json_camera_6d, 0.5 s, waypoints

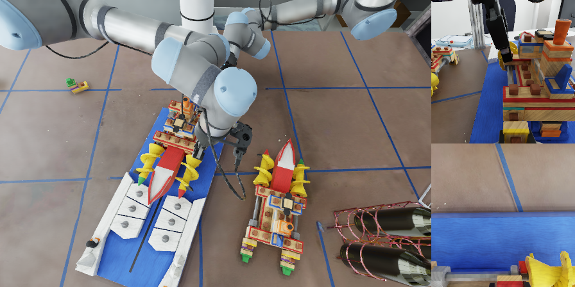R -53 9 614, -29 33 90, -29 86 -41, 38. L -8 -136 726, -28 95 10, -95 -29 8, 31. Camera 705, 5 -42 -91
{"right": {"position": [-0.053, 0.009, 0.614], "rotation": [0.910, 0.384, 0.156, -0.293, 0.862, -0.415], "gripper": 0.038}, "left": {"position": [-0.008, -0.136, 0.726], "rotation": [-0.108, 0.071, -0.992, -0.953, -0.291, 0.083], "gripper": 0.031}}

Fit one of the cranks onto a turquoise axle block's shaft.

{"right": {"position": [-0.053, 0.010, 0.615], "rotation": [0.911, 0.380, 0.163, -0.285, 0.863, -0.416], "gripper": 0.000}, "left": {"position": [-0.008, -0.131, 0.723], "rotation": [-0.107, 0.071, -0.992, -0.954, -0.287, 0.082], "gripper": 0.000}}
